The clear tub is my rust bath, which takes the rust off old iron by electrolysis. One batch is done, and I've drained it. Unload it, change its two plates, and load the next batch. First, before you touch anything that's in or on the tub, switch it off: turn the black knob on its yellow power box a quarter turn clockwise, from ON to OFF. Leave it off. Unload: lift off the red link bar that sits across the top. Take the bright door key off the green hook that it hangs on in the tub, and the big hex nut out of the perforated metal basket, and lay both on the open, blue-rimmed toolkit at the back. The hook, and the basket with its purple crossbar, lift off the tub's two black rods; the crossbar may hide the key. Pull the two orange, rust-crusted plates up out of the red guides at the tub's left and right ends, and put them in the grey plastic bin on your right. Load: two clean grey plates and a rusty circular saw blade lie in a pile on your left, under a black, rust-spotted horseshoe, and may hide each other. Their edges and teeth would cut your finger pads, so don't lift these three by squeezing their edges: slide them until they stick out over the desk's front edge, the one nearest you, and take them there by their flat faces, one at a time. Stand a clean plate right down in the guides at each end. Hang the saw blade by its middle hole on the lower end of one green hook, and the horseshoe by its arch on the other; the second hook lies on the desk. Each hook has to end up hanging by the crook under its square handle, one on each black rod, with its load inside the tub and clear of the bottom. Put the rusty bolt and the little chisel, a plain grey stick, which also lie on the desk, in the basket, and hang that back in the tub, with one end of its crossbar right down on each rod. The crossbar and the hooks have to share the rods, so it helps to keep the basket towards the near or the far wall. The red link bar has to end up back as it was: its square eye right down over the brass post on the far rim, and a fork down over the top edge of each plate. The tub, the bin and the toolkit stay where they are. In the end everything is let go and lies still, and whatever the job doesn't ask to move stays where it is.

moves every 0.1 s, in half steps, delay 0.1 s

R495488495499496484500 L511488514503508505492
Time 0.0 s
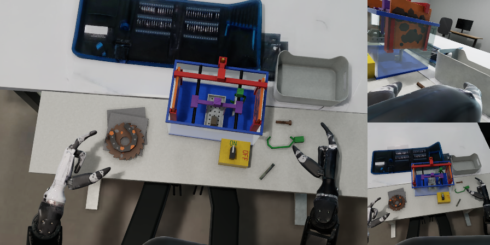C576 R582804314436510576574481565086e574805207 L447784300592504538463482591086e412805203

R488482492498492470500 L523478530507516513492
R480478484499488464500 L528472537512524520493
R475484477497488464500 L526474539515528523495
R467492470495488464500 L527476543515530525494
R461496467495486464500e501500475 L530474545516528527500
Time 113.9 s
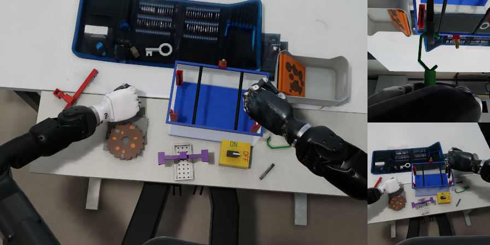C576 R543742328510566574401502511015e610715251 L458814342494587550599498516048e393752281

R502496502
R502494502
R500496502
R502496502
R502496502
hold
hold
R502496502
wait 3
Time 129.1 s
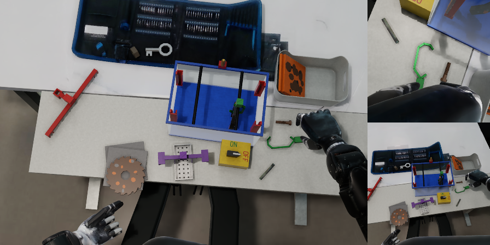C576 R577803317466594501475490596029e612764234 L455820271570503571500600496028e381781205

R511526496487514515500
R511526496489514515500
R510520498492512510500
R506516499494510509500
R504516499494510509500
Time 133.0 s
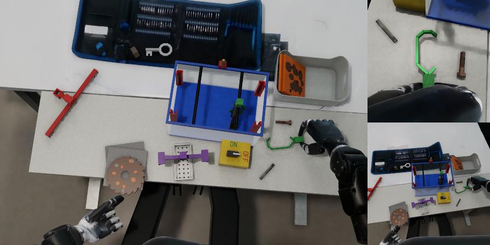C576 R580814315452587495491501600015e608771233 L456820275570503571500600496028e381783209

R504466497517476474490 L509498525
R503472493517474474490 L505500515500500500474
R498470492518472476490 L504500507500500500474
R500466492518472476490
R500464490518472478490 Le495496507
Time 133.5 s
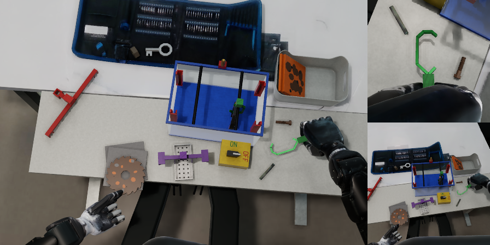C576 R580808314472596499470492595015e612766231 L457820279570503571500600497004e382784213

R500460490518470478490 Le495494507
R500460488516470478490 L504500497
R502458487516470480490
R502454487519470482490
R501452485519470482490
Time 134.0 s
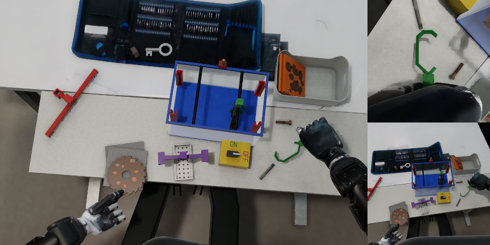C576 R579800310489599509444486582015e617760227 L457820279570503571500600496004e382784213

R499452484517468482490
R499450484517468484490
R499446484520468486490
R497444484518466486490e523436485
R497442484518466488490e524428487
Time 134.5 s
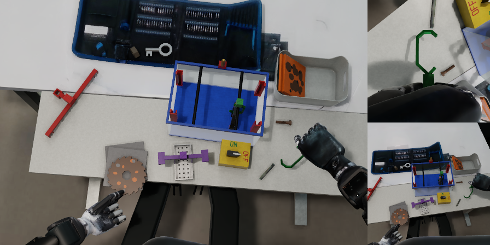C576 R577790306496597522421483560015e621752222 L457820279570503571500600496004e382784213

R499436484520468488490
R497436484520468488490
R490438482518466490490
R489436484519466492490
R489428486521468492490
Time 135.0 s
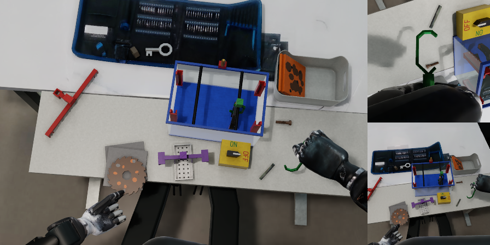C576 R574778301493593536406482530015e625737220 L458820279570503571500600496004e382784213

R487424488523468493490
R481424488524466495490
R477428488522468498490
R471426490524468497490
R469430490524468499490
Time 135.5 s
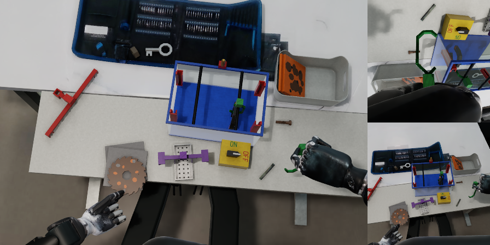C576 R568763297482585549402482497015e626721219 L458820279570503571500600496004e382784213

R463432489525470501490
R459436490525472501490
R453440491527470503490
R447442492529470502490e492472520
R442448494529472502490e489468525
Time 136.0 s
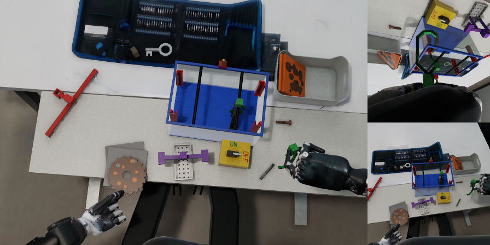C576 R559750294468574559407485468015e625717221 L458820279570503571500600496004e382784213

R442446494531472500490
R461460498520482500490
R465472499514486499490
R463474497516486499490
R458474496516486499490e488478521
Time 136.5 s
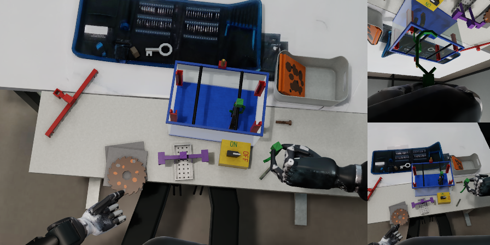C576 R549742294457563565414493450015e623713226 L458820279570503571500600496004e382784213

R465478497514488499490e490474518
R477480499510492498490 Le495494505
R481486498506496499490 Le495494505
R481494498
R481496498
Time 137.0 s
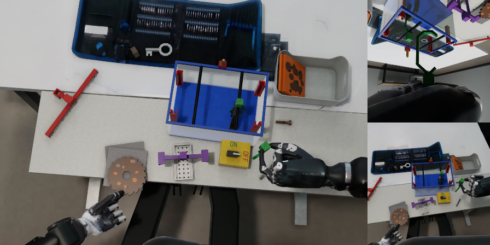C576 R543739293454558567417498444015e621711229 L458820279570503571500600496004e381784214

R482496500502498502490
R482496500e492484510
R482496500e492482510
R485492499
R492490500
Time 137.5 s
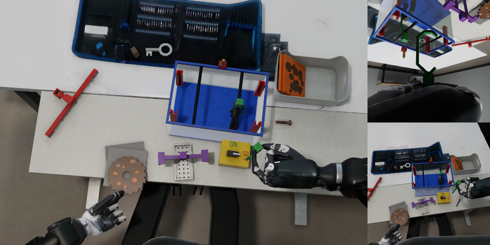C576 R539741293453558567417498444015e620709231 L458820279570503571500600496004e381784214

R496492501
R498492500
R498492500
R498492500
R498492500
R498494500
R500496500
hold
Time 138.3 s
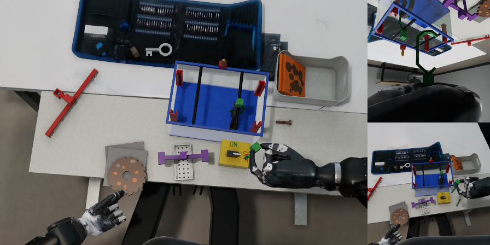C576 R538740293453557567418498443015e620709232 L458820279570503571500600496004e381783214

hold
L500480498
L499458494
L501444494511504502500
L503442495519506502500
L505458495529506504500
L507472494536508505500
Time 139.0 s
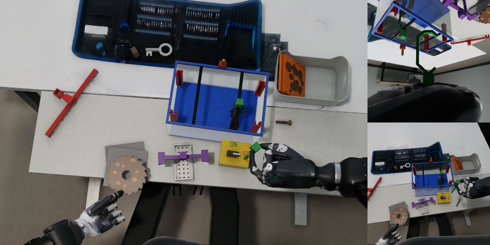C576 R538739293453557567418498443015e620709232 L458810279572497569499600506004e379781214

L512480489533512503500
L514480489533514503500
L518480488535514501500
L518478490535514501500
L520478490533516501500
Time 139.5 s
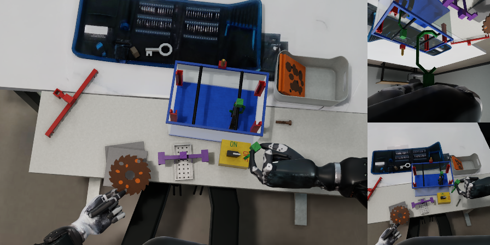C576 R538739293453557567418498443015e620709232 L461803278580478556498592540004e380781209

L523476491533518503500
L525472495533518503500
L528470496533518501500e497502525
L532466497533520501500e497502535
L535464499533524501500
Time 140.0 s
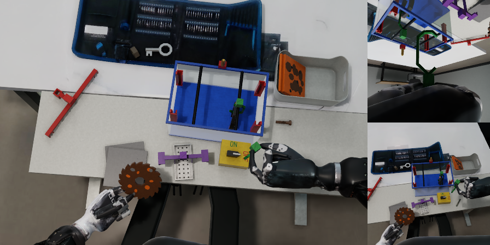C576 R538739293453557567418498443015e620709232 L468797276588466534505577564004e381782211

L535462503535524501500
L536462505535524503500
L540462506535524501500
L543460510535524501500
L545458511533526501500e511504582
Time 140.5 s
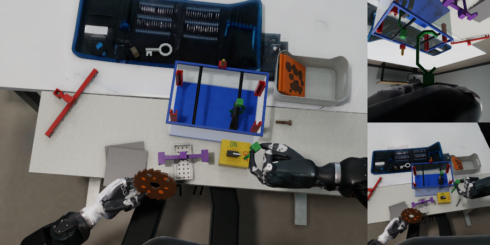C576 R538739293453557567418498443015e620709232 L476788277593463504519555581004e382784222

L549456512535528501500e513500591
L552456516537528501500
L553456520535526501500
L556456523535526501500
L560454522535528499500e539488608
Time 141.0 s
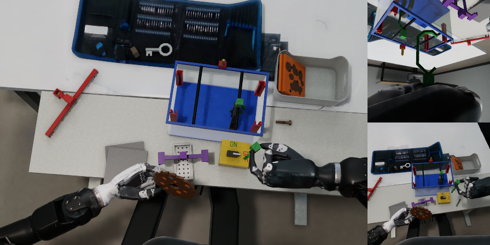C576 R538739293453557567418498443015e620709232 L488780280591468472538533586004e386785241

L563454526535528499500e544478615
L563454528537528501500
L566454531537528501500
L566456531535528501500
L566460531535526503500
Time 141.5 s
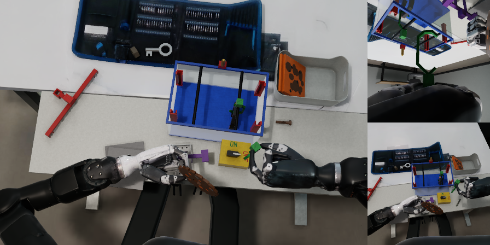C576 R538739293453557567418498443015e620709232 L503771286581481444558511580004e397781265

L559462529533522503500e561454588
L541470520523516501500e542458563
L534476516523514503500
L532482516523512503500
L531482514519512502500
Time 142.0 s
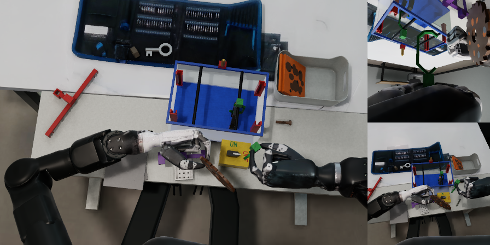C576 R538739293453557567418498443015e620709232 L513766292571499430570498571004e408773281

L525482511516510501500
L520486508515508503500
L518490507513508503500
L518490507515506503500
L518490507515506503500e517470523
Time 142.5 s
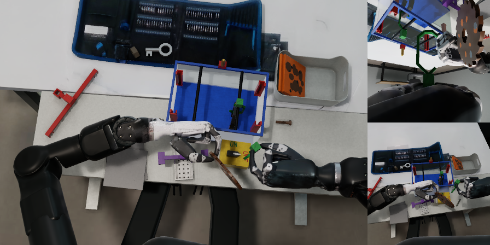C576 R538739293453557567418498443015e620709232 L518764295566510425576492565004e414768287

L515490505513508505500e517470523
L511492504511506504500
L509492502506502501500
L504496499
L504496497
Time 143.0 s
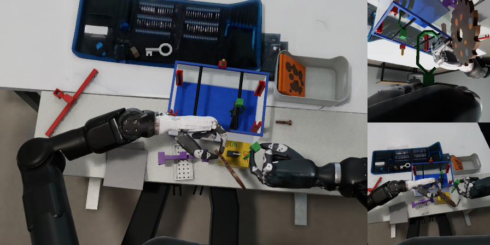C576 R538739293453557567418498443015e620709232 L521763296562518424578489561004e418764291

L502498498
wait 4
L516496509
L533494520502498500500
L535492523
L532494518
L518498510500498502500
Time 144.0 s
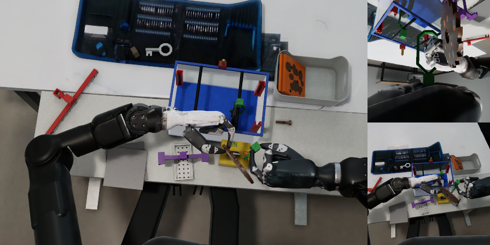C576 R538739293453557567418498443015e620709232 L526762299563519425578489562004e422764293

L516500507
L516502509
L512500508
L509502506
L510504508
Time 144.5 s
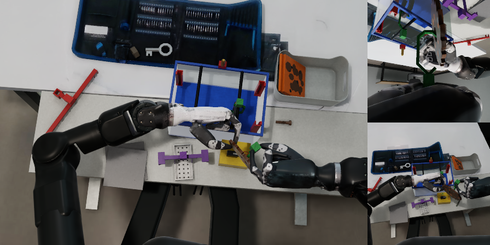C576 R538739293453557567418498443015e620709232 L529763302564519425577490563004e426763294

L511504506
L511504504
L511506506
L509508506
L504502501
